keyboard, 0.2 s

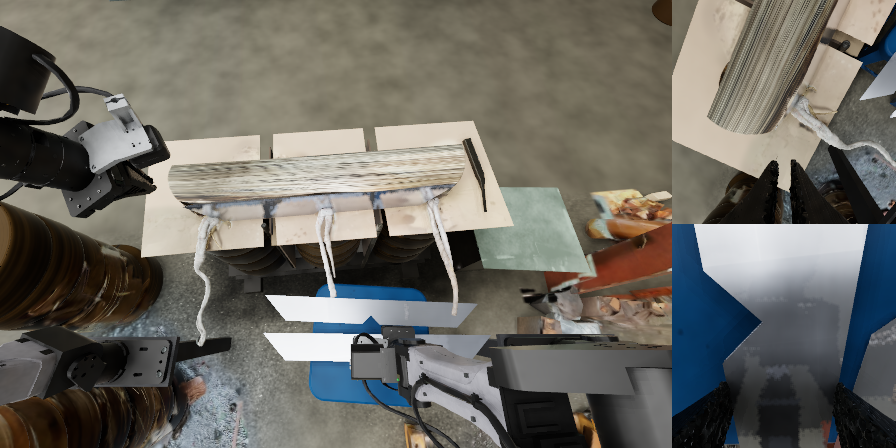R 134 700 -50, 7 100 5, 2 -5 100, 60. L -285 361 195, 21 95 25, 49 12 -86, 10. Camera 1065, 0 94 35, 100 0 0

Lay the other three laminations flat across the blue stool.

R> d1 r1 x4 L> x1
